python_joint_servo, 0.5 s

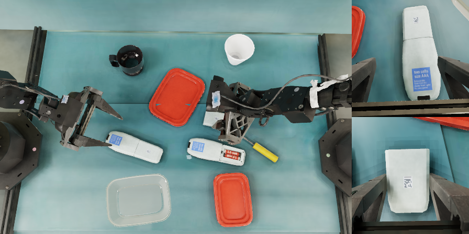R joints -16 8 44 10 11 -13, 100 -100 15, 9 44 -89, 98 -22 -1, 44. L joints 34 -10 70 73 -40 -25, 45 169 75, -20 -79 -57, -93 34 -14, 66. Camera -144 7 835, 29 1 -96, 2 -100 0
right.servo_j([-0.282, 0.141, 0.766, 0.172, 0.200, -0.228])
right.gripper.move(0.044)
left.servo_j([0.593, -0.176, 1.225, 1.281, -0.693, -0.442])
left.gripper.move(0.066)

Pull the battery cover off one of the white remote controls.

right.gripper.move(0.000)
left.servo_j([0.732, -0.135, 1.256, 1.429, -0.803, -0.538])
left.gripper.move(0.067)
